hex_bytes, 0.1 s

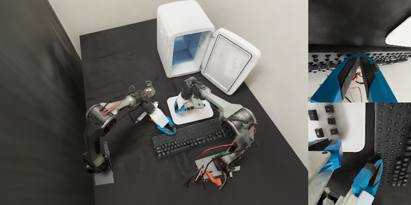R 126 915 452, -3 100 4, 18 5 -98, 14. L 94 924 310, 56 73 -38, 73 -22 65, 0. Camera 955, -1 88 48, 100 2 0

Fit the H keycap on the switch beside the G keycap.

8469037D77F680A7E9EF67FD8017FD800800800FFF
